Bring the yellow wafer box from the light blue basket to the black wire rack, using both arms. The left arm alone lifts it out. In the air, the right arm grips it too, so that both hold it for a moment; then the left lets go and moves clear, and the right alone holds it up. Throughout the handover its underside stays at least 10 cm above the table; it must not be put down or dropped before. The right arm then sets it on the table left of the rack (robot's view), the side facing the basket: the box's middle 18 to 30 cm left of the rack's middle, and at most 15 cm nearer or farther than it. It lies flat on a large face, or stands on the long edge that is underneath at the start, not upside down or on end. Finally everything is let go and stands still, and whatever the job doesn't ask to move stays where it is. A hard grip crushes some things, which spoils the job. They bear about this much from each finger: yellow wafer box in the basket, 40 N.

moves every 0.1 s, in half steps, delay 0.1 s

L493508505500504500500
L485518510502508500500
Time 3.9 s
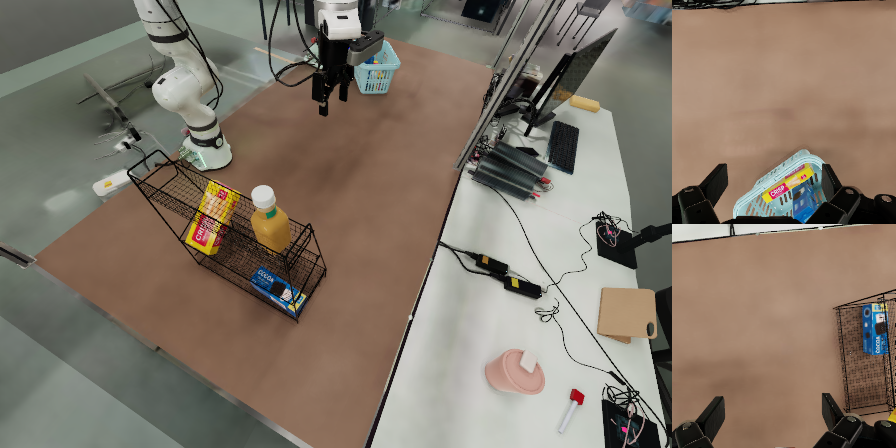C554 R502607418504600493446496416089e394554479 L625602646505600500454502411090e521556708

L462542526502518500500
L442562542504528497500
L415586562503538495492
L393602578505546495492
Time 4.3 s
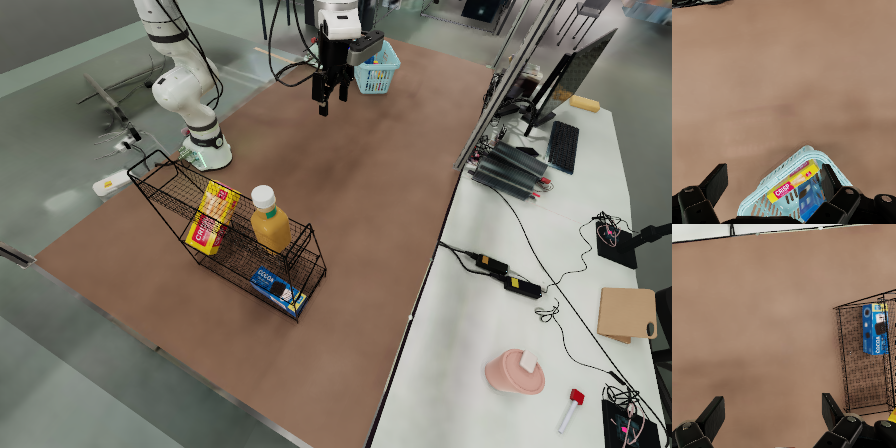C554 R502607418504600493446496416089e394554479 L621611649504600501444503417088e516554710

L379612590505550495489
L369618596505552495500
L370620598505554493492
L369622596503554493500
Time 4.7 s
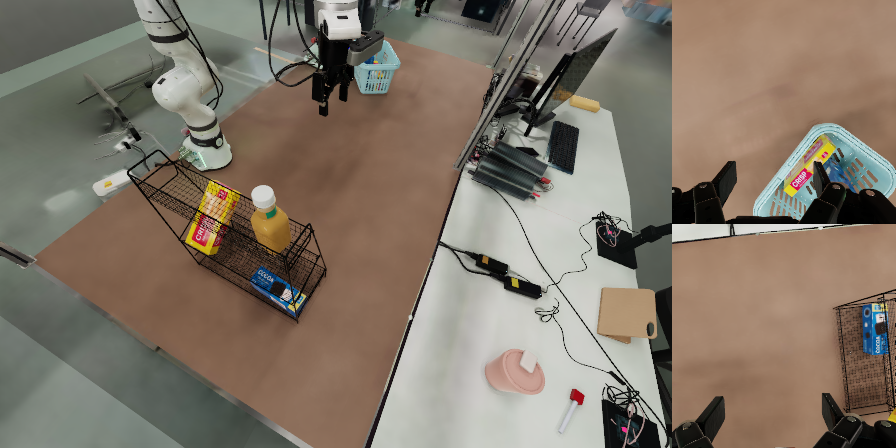C554 R502607418504600493446496416089e394554479 L604630661504600504423506436074e498551719

L373622593503554491492
L375620591503554491500
L376618587505556491492
L378616584505556491500
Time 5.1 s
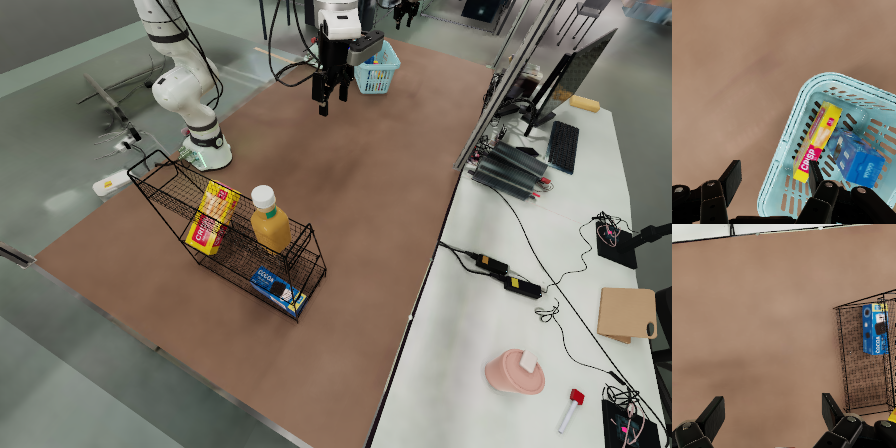C554 R502607418504600493446496416089e394554479 L587649673506600505409508458066e482553728

L387606577503554491494
L396598569503550491500
L414578556501542492495
L428564546499536492500
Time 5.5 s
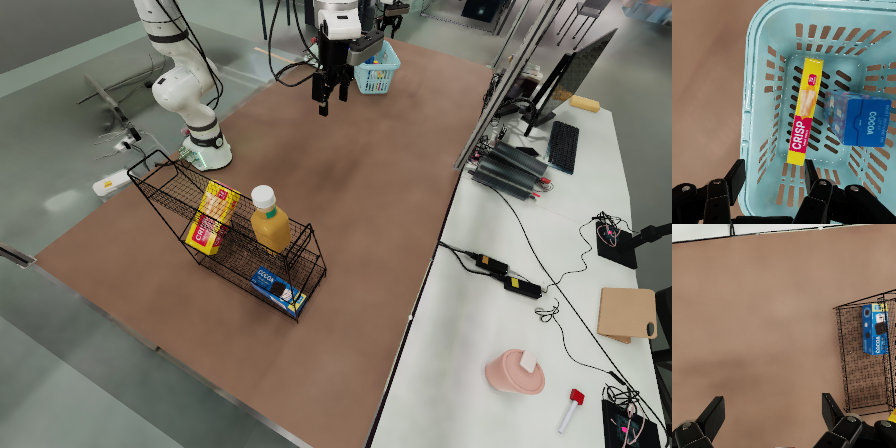C554 R502607418504600493446496416089e394554479 L574664683508599507403509478061e472556735

L448542531499528492500
L465526520497522492500
L479510509497514494500
L490502504497510494500
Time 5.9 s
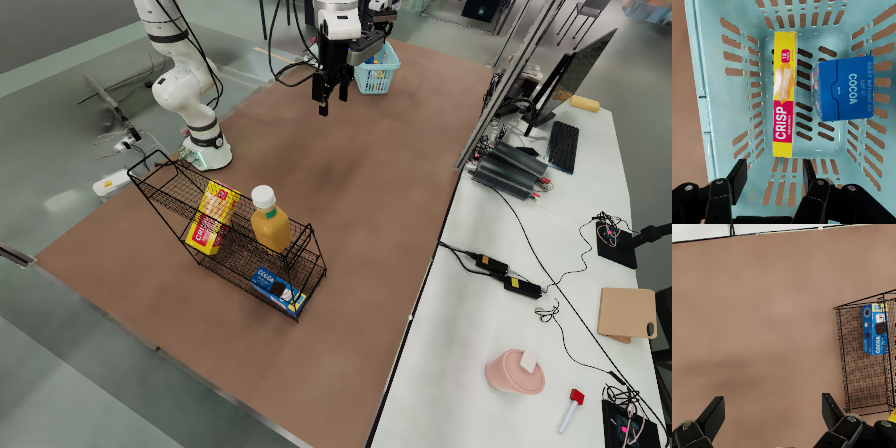C554 R502607418504600493446496416089e394554479 L568670687510599506401511487058e465559740

L496498499497508496500
L500498498499506496500
L499498496499506496500
L499498496
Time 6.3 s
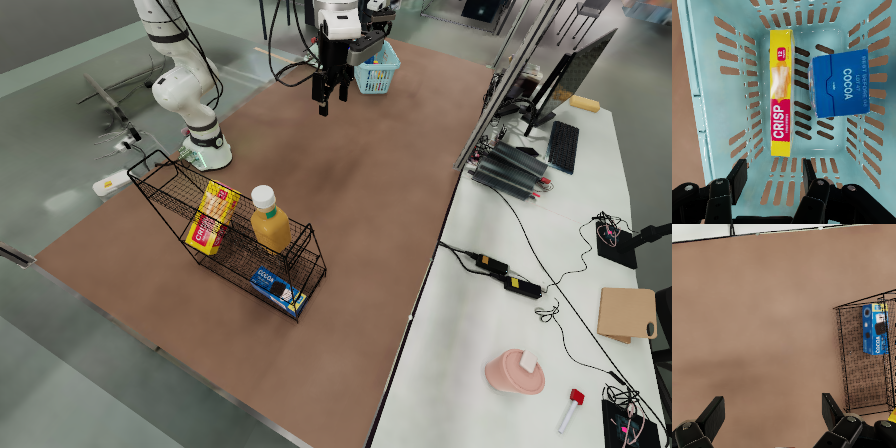C554 R502607418504600493446496416089e394554479 L567670687511599506401512489058e464560741

L497498496
hold
hold
hold
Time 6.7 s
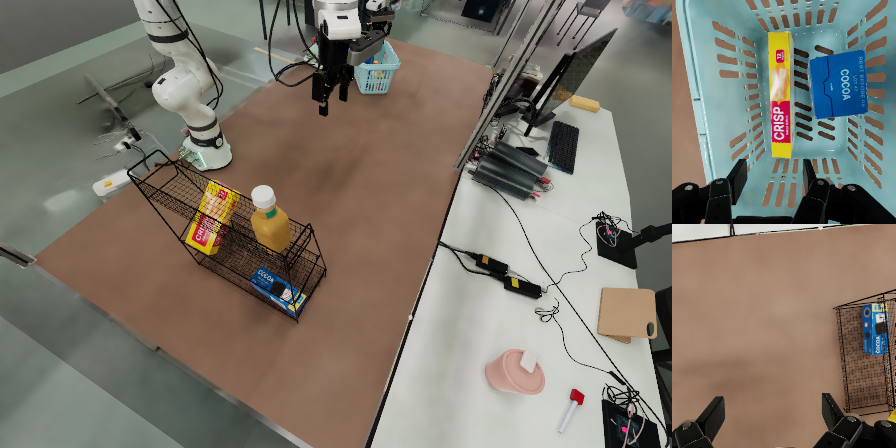C554 R502607418504600493446496416089e394554479 L567670687512599505401513491058e463561742

hold
hold
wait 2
L502512502
L502524502
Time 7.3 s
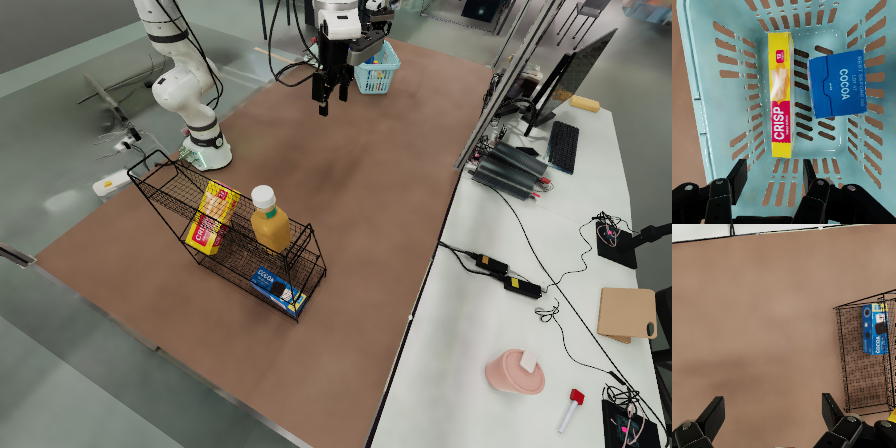C554 R502607418504600493446496416089e394554479 L567670687513599505401513491058e463561743

L505550503500498502500
L505570503
L507584505501496506500
L507592507503496506500
